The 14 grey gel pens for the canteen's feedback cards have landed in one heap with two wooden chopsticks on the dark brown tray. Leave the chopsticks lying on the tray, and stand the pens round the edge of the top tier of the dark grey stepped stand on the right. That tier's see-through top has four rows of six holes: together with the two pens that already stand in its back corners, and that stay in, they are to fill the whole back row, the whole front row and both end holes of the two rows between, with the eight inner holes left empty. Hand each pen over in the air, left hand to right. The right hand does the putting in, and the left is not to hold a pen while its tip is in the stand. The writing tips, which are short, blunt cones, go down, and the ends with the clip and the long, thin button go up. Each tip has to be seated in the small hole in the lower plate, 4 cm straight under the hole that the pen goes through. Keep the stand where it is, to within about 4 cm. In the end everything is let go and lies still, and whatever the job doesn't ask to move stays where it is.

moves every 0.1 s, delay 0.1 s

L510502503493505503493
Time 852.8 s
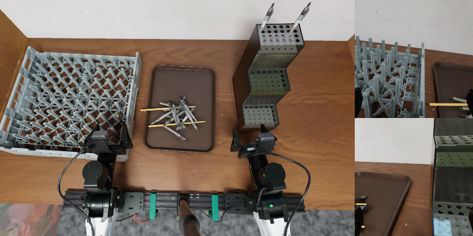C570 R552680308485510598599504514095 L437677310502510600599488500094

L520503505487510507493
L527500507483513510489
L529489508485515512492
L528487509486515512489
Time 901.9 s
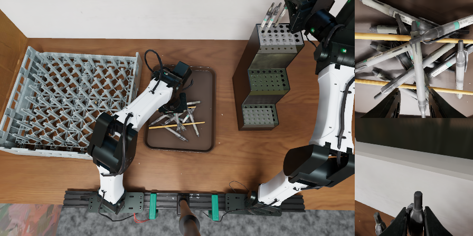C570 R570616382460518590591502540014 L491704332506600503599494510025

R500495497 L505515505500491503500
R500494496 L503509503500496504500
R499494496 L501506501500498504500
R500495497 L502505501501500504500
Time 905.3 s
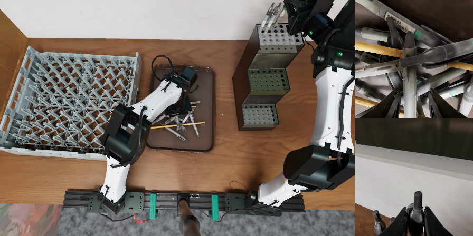C570 R570617382460515590592502540014 L493715333500600499598500519025

R500515500 L498504496
R500515500497500499490 L498503496
R500515501497500499490 L498503496
R500515501497500499490 L499503496
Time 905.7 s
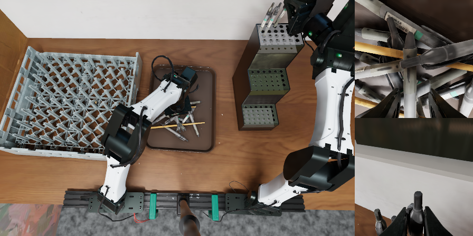C570 R569617381460514591592501540014 L493715333500600500598500519025

R500515501496500499490 L499503496
R500515501496499499490 L499503496
R500514501496499500490 L499502497
R500514501496500500490 L500502497
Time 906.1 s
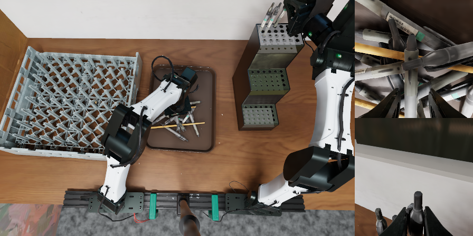C570 R569617381460514590591500541014 L492716333499600500598501519025

R501513502497500500490 L500501498
R501512503497500501490 L500501498
R501509503 L500501498
R500494501 L500501498
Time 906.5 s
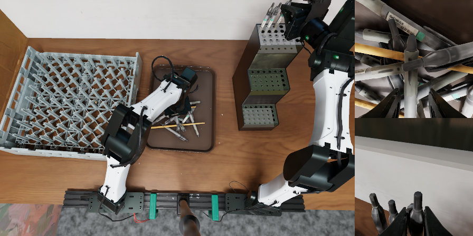C570 R569623381460519590591503540014 L492716333499600500598501519025

R500488500503500500490 L500501498
R500489500503500500490 L500501498
R500489500503500500490 L500501498
R500489500
R500489500
R500490500
R500492500
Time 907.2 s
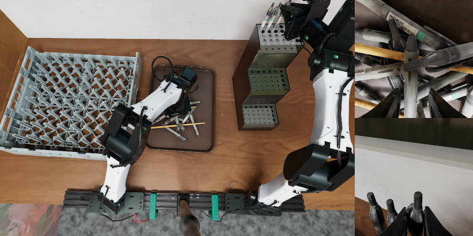C570 R570622381460518590591502540014 L492716333499600500598501519025

R500497500
R500497500
hold
hold
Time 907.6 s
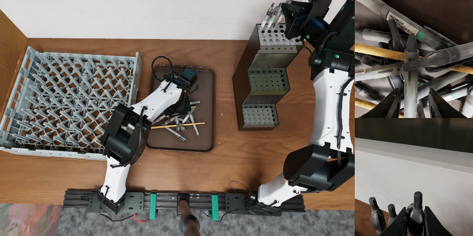C570 R569621381460517590591502540014 L492716333499600500598501519025

hold
hold
hold
L500501498498500500475
L500501498498500500475
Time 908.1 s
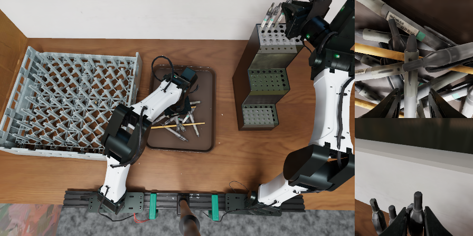C570 R569621381460517590591502540014 L492716333499600500598501519018

L500501499499500500491
L501501499499500500491
L501501499499500500491
hold
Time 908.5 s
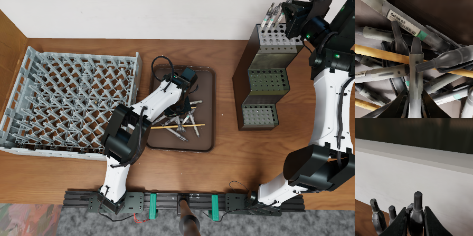C570 R569621381460517590591502540014 L492716333499600500598501519010

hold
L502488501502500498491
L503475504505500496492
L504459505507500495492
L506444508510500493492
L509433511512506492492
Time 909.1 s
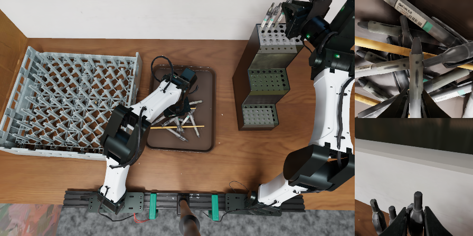C570 R569620381460517590591502540014 L491714331498600498598502519010

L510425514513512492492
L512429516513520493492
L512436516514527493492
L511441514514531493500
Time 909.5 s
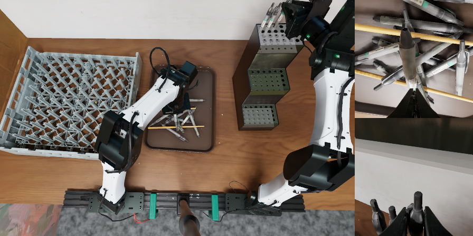C570 R569620381460517590591502540014 L491702331500600500600500510000

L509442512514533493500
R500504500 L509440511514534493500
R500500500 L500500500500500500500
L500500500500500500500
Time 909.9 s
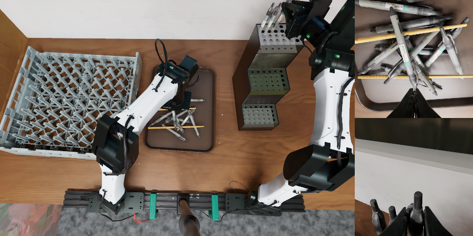C570 R569620381460517590591502540014 L492695331502600502598499483000

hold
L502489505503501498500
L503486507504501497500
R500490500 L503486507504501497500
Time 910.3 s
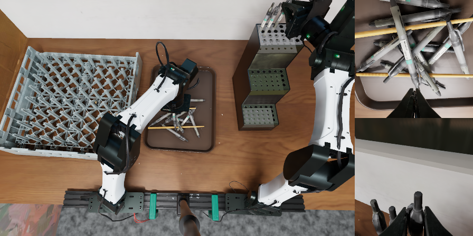C570 R569620381460517590591502540014 L491698329500600499599500485000

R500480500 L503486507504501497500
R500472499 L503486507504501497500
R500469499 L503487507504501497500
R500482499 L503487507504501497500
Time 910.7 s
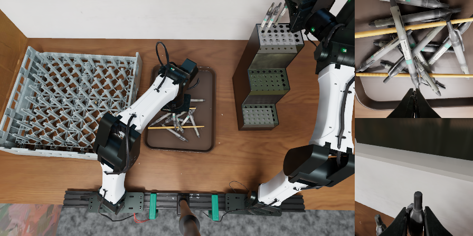C570 R569613382460517590591502541014 L491698329500600499599500485000

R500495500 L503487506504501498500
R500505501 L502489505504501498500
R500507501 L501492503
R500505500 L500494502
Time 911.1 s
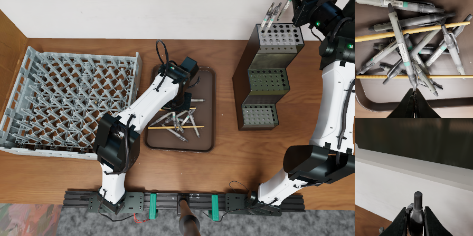C570 R569609382460516590591501541014 L492696330501600501599499484000

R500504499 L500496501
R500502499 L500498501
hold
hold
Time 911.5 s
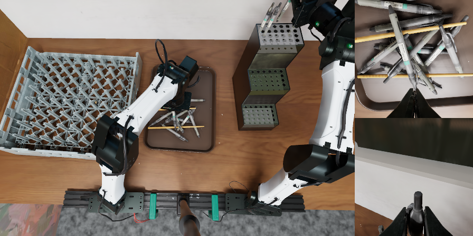C570 R569610382460517590591502541014 L492695330502600502599498483000

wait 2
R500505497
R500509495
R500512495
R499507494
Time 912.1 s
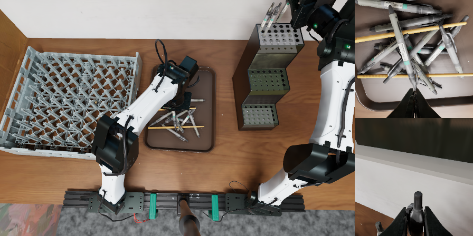C570 R570614383460518590591503541014 L492695330502600502599498483000

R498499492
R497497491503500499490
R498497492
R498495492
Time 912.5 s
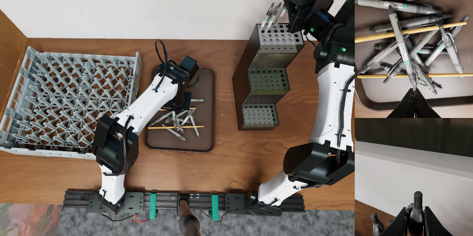C570 R570617383460518590591503541014 L492695330502600502599498483000

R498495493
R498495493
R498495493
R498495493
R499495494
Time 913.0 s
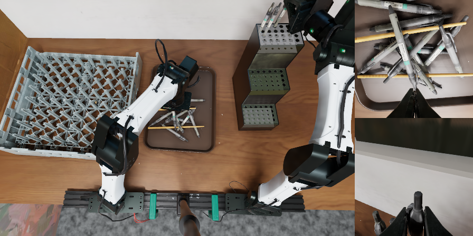C570 R569617382460518590591503541014 L492695330502600502599498483000

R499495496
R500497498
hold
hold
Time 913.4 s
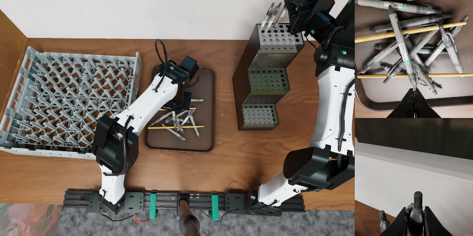C570 R569615380460517590591502541014 L492695330502600502599498483000

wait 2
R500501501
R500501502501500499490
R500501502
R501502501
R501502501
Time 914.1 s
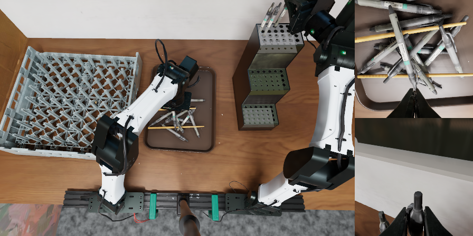C570 R569615381460517590591501541014 L492695330502600502599498483000

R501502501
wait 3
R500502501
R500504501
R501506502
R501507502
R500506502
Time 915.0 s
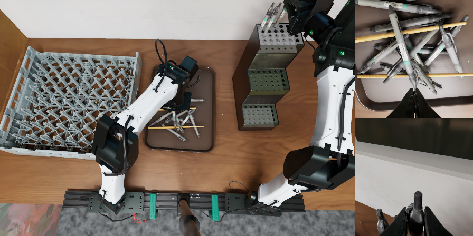C570 R569617381460517590591501541014 L492695330502600502599498483000

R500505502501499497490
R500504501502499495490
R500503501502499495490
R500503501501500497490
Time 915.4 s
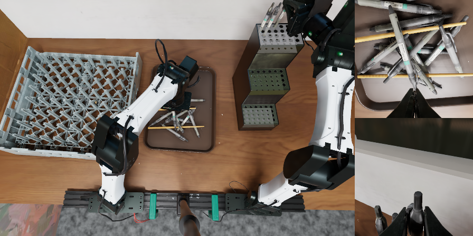C570 R569618381459517590591499542014 L492695330502600502599498483000

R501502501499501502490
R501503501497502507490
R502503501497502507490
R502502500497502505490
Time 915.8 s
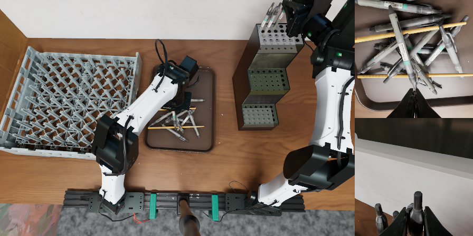C570 R569619381459517590591500542014 L492695330502600502599498483000

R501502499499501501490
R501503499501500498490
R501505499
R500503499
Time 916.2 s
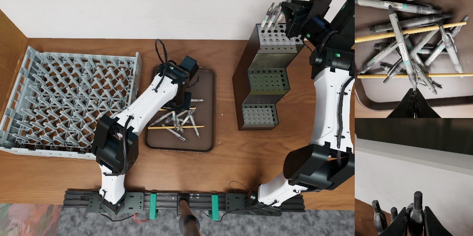C570 R569621382459517589591502542014 L492695330502600502599498483000

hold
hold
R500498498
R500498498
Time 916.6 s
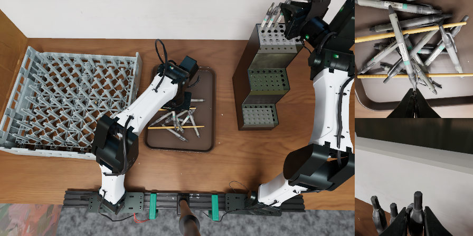C570 R569621382459517589591501542014 L492695330502600502599498483000

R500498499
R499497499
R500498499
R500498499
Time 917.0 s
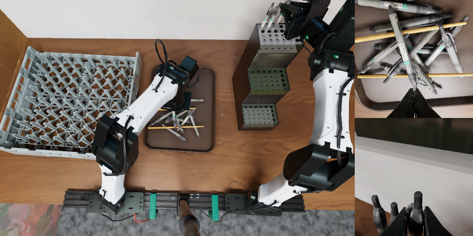C570 R569621381459517589591500542014 L492695330502600502599498483000

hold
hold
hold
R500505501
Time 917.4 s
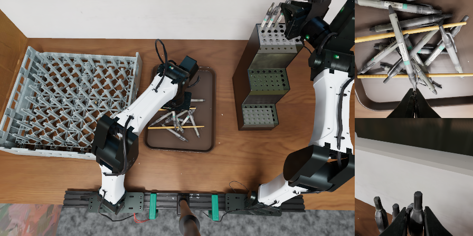C570 R569621381459517590591500542014 L492695330502600502599498483000

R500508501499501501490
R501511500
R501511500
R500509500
